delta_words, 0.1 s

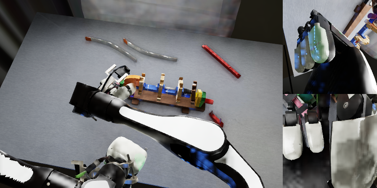R -35 673 315, 88 44 19, 47 -86 -19, 18, tips 39 96 67, 42 54 75, 24 77 -1, 40 74 -13, 55 71 -26. L -43 655 28, 15 88 -44, 32 38 87, 89, tips 14 -131 84, 17 -18 93, 15 -74 14, 32 -73 3, 49 -72 -7. Camera 750, 0 92 40, 100 0 0

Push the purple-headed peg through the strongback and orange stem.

R down 3 near 6 tipnear 1 cw 1 open 7t500500500r500500500l500500500 L tipaway 0 open 5t500501500i500500500r500500500
